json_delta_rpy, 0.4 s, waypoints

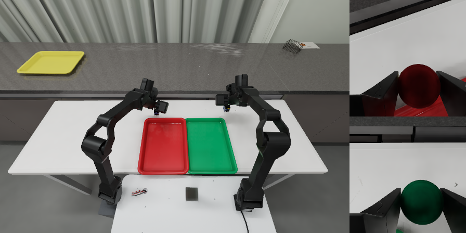R 507 -283 125, 60 2 -80, 4 -100 0, 34. L 463 144 122, 57 -20 -79, -33 -95 0, 33. Camera -128 2 775, 62 3 -79, 5 -100 0

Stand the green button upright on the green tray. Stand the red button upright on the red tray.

{"right": {"position": {"x": -128.2, "y": 73.7, "z": 1.0}, "rotation": {"roll": 0.0, "pitch": -0.6, "yaw": 12.4}, "grip": 0.00}, "left": {"position": {"x": -100.0, "y": -17.2, "z": 0.8}, "rotation": {"roll": -0.2, "pitch": -0.1, "yaw": -7.9}, "grip": 0.00}}
